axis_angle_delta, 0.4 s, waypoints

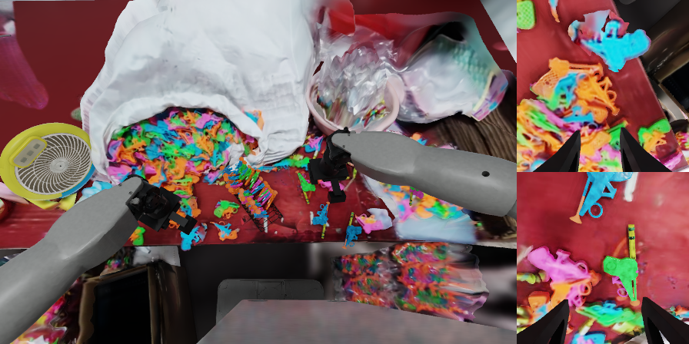R 469 -142 109, -1 0 -100, -13 99 0, 58. L 342 317 129, 1 0 -100, -88 47 0, 31. Base. Head 0 66. Camera 162 61 863, 40 0 -91, 0 -100 0

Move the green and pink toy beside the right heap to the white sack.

right position: 0.1 0.0 0.1; rotation: -0.11 -0.03 0.99 0.3; gripper: 6.0
left position: 0.0 0.0 0.0; rotation: 0.56 -0.67 0.49 0.5; gripper: 3.2
base: 0.0 0.0 -0.1
head: 0.0 -0.1
